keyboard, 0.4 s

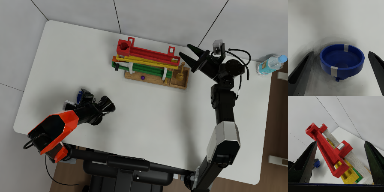R 158 750 302, -78 2 62, 52 57 63, 71. L -298 1014 170, -55 61 57, 35 -45 82, 85. Camera 1047, 1 98 18, 100 -1 0

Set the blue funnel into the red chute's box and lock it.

L> x40
